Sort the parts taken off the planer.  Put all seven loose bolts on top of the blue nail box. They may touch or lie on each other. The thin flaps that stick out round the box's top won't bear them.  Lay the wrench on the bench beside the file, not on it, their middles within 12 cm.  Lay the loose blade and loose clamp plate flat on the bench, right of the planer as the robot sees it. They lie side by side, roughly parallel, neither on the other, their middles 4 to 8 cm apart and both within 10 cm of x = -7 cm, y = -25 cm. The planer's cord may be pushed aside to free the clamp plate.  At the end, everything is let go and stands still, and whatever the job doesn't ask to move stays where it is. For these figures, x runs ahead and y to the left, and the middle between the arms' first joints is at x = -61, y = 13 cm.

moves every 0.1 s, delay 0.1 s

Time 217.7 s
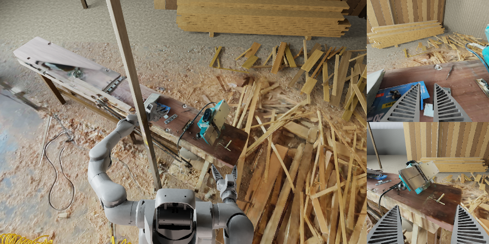C556 R564797375504539592600500495119e537743216 L477818487560551561572499430027e405730364

L512499474497516504505
L513500473497516503505
L514499474498516503500
L516500473499517504505
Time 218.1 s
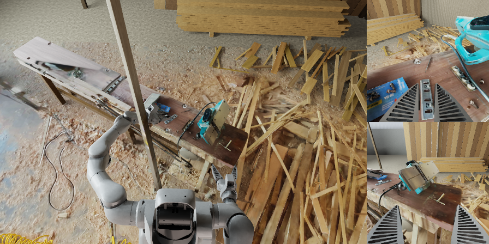C556 R564797375504539592600500495119e537743216 L483819473571558541551499414033e407727366

L516501474499517504500
L517502474499517504506
L517503475499516504500
L511500486499509502500
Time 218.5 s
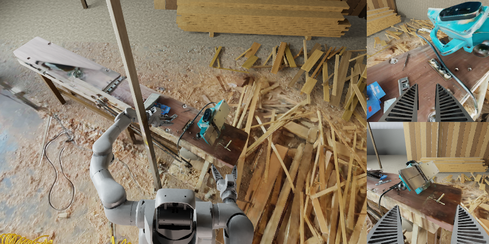C556 R564797375504539592600500495119e537743216 L488820463575562525531500405038e411726368

L509501489500507501500
L509504485500509502500
L510505485500509502500
L508503490500506502500
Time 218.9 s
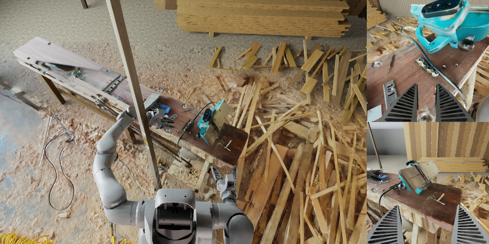C556 R564797375504539592600500495119e537743216 L491822457576563516521500402039e416726370

L506503492500504501500
L505502493
L504503494500502501500
L501505494
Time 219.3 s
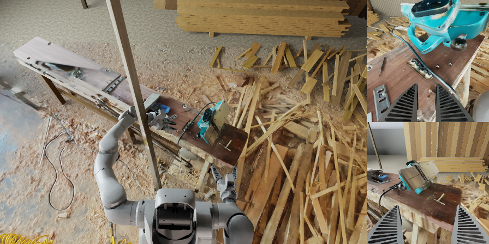C556 R564797375504539592600500495119e537743216 L493822454576564513516500401039e417726370

L501504495
L500503496499501501500
L500504496
L502503497
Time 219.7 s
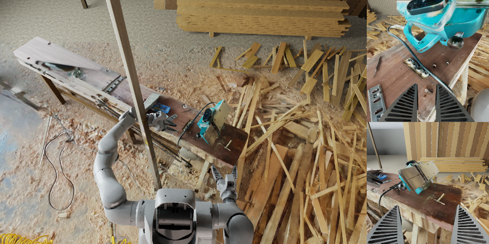C556 R564797375504539592600500495119e537743216 L494823452575565511515499401039e416726370

L502502498
L499502500
L498502500
L498502500
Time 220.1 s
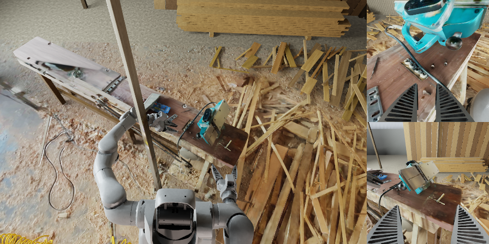C556 R564797375504539592600500495119e537743216 L495823451576565511514500401039e416726370

L498502501
L498502501
L498502501
L498502500
L499502500
L501508500
L502512500
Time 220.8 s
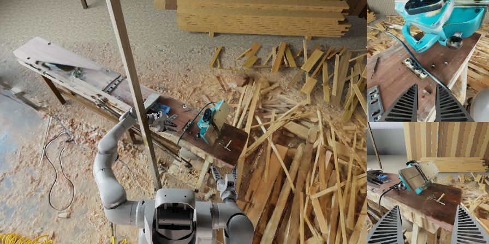C556 R564797375504539592600500495119e537743216 L494824452575565511515500401039e417727370

L504513499
L504510499
L503508499
L503507499
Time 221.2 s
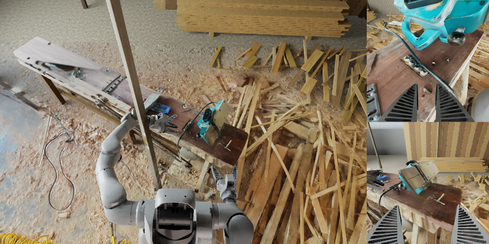C556 R564797375504539592600500495119e537743216 L496829452575565511515500401039e421729370

L503506500
L503506500
L503505500
L503505500
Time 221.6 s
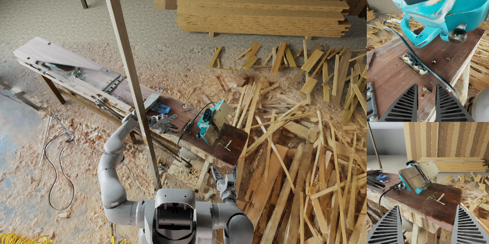C556 R564797375504539592600500495119e537743216 L496831452575565511515500401039e423730371

L503503500
L502501500
hold
L501499500501500500461
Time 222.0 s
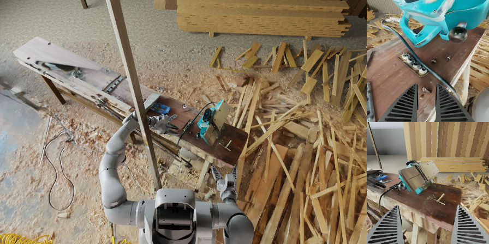C556 R564797375504539592600500495119e537743216 L497832452575565511515500401039e424731371

L501499500501500500461
L498500501500500500482e503500501
L498501502500500500483e505500501
L500500501500500500483
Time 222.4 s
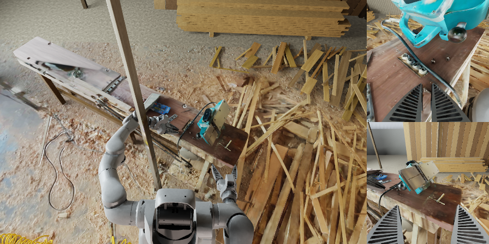C556 R564797375504539592600500495119e537743216 L497831452575565511514500401018e424731371

hold
hold
hold
hold
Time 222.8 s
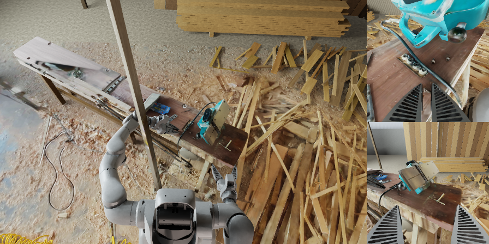C556 R564797375504539592600500495119e537743216 L497831451575565511514500401018e423730371

hold
L499489503
L498477504500498500490
L491474516501492498490e470484494
L484478524501488497490
L480485528501486497490
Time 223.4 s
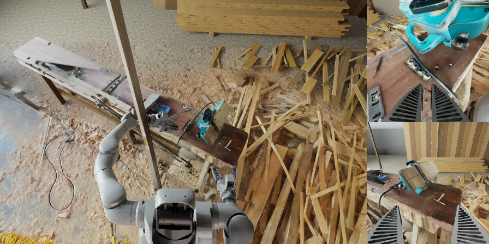C556 R564797375504539592600500495119e537743216 L495824456575563518523500403018e416727369

L482486530501485497490
L481491530501485497490
L481493529501485496490
L481496529502484496490
